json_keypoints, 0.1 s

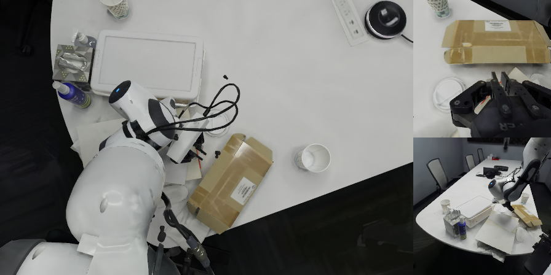R 512 -59 91, -22 -60 -77, -94 33 1, 16. Camera 464 -94 1011, 11 3 -99, 26 -96 0
{"arm": {"points": [538.3, 13.6, 182.8, 528.9, -64.9, 90.7, 495.2, -53.1, 91.0]}}

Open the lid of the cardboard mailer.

{"arm": {"points": [542.0, 12.0, 180.2, 533.5, -66.3, 88.0, 499.7, -54.7, 88.1]}}
